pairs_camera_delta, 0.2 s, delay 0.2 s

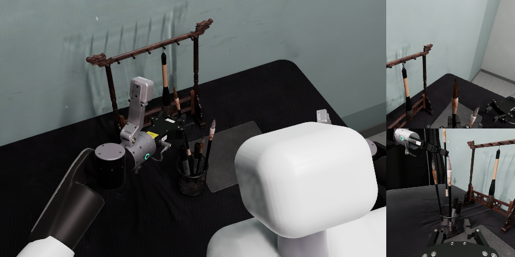R 174 51 1274, -100 -9 3, 9 -76 64, 29. L -31 -24 1167, 52 -41 75, 85 33 -41, 6. Camera 1179, -1 -64 -76

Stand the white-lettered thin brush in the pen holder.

R: position x=+0 y=+0 z=+0 rotation rx=+0.0 ry=+0.0 rz=+0.1 grip=+1 | L: position x=+2 y=+13 z=+1 rotation rx=+1.6 ry=-0.1 rz=+5.6 grip=-6
